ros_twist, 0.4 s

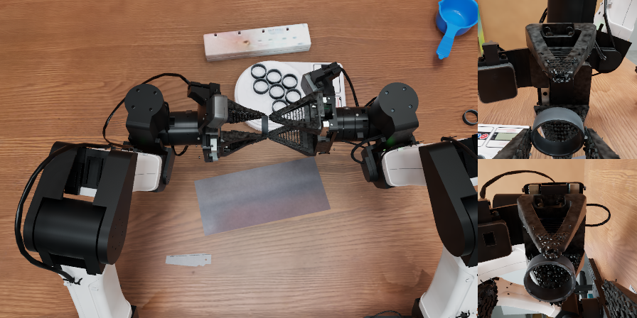R 333 -6 174, 0 100 -1, -2 -1 -100, 62. L 335 18 170, -1 -100 0, -100 1 1, 31. Camera 21 46 901, 33 1 -94, -2 -100 -1

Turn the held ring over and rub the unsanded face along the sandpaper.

right_twist: {linear: {x: 0.002, y: 0.000, z: 0.001}, angular: {x: 0.00, y: 0.00, z: 0.00}}
right_gripper: {position: 0.022}
left_twist: {linear: {x: 0.000, y: 0.000, z: 0.000}, angular: {x: 0.00, y: 0.00, z: 0.00}}
left_gripper: {position: 0.000}
